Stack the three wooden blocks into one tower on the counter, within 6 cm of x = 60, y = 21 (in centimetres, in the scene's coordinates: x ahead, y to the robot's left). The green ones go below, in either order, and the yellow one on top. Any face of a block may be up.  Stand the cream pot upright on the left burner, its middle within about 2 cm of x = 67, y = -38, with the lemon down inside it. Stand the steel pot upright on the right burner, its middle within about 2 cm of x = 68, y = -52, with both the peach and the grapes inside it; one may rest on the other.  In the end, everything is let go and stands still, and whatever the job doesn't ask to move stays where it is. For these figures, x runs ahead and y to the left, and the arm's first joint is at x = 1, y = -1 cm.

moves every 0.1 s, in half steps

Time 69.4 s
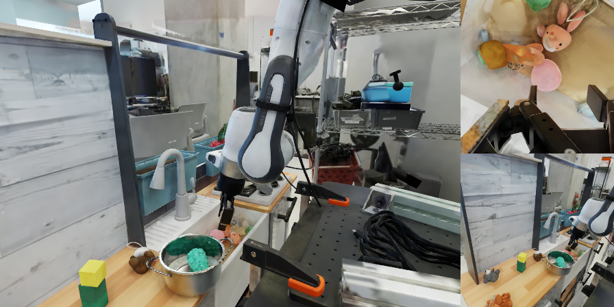C515 R494601426480596518501518402056e553448377

R494518522500492504500
R492508514499492503500
R494502507499494503500
R498500505498494501500
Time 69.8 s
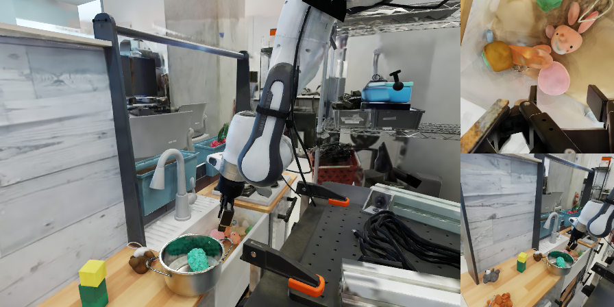C515 R494603428479596518501519402056e554451379

hold
R498498501498494501500
hold
hold
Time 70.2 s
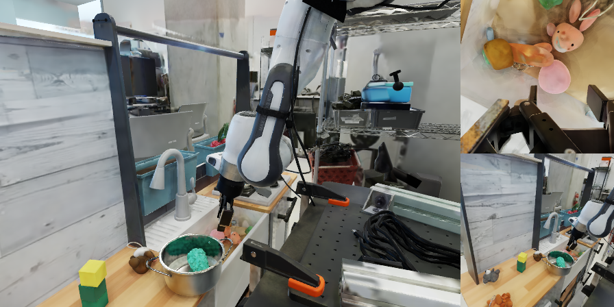C515 R493602428478596518502519402056e554452379

hold
R504500500
hold
hold
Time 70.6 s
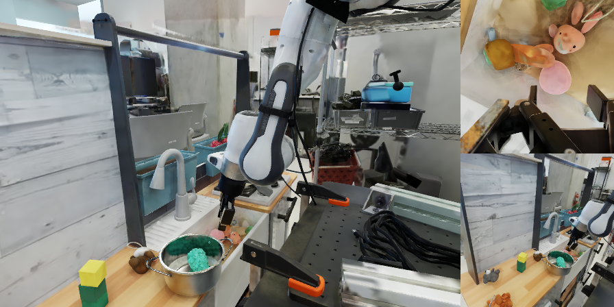C515 R494602429477596517504518402056e556452380

hold
hold
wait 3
R498514505502504499500
R495528509502506499500
